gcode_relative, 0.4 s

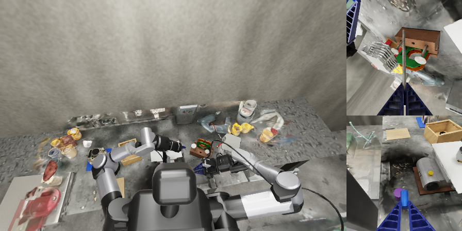R 242 -149 169, 0 87 -49, 100 1 0, 12. L 373 -100 227, 12 -71 -69, 60 61 -52, 5. Camera -106 -21 1155, 62 -2 -78, -5 -100 -1

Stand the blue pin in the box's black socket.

T1 G91 G1 X0.0 Y0.0 Z0.0 A0.0 B0.0 C0.0 S0.0
T2 G91 G1 X9.0 Y-42.6 Z-2.9 A5.7 B-7.1 C-7.7 S0.0
